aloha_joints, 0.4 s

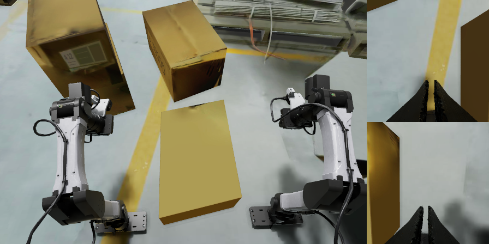R joints -11 80 92 -85 -11 -10, 276 -327 266, 32 15 -94, 2 -99 -15, 9. L joints 9 81 94 -85 11 9, 280 322 270, 32 -13 -94, -7 -99 12, 10. Camera -140 49 940, 55 0 -83, -4 -100 -2
[0.149, 1.414, 1.636, -1.476, 0.187, 0.165, 0.11, -0.188, 1.404, 1.613, -1.479, -0.198, -0.166, 0.10]

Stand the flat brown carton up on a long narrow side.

[0.045, 1.584, 1.411, -1.482, 0.540, 0.152, 0.00, -0.102, 1.570, 1.389, -1.496, -0.543, -0.051, 0.00]
